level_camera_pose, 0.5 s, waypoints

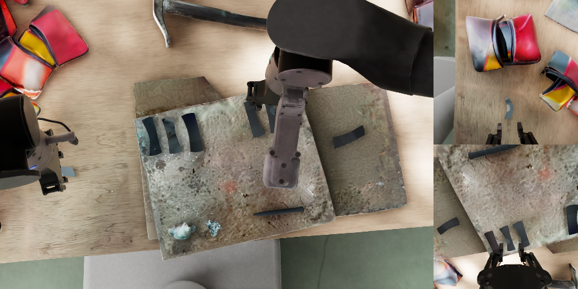R 130 794 217, 1 100 0, -100 1 9, 29. L -191 797 115, 0 100 0, -22 0 97, 31. Camera 857, 6 98 19, 100 -6 0
R533698304501600500400501509029 L452699279500600500478500597031

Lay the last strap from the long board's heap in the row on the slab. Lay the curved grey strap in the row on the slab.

R555696299500600500422501562030 L452699279500600500478500597030
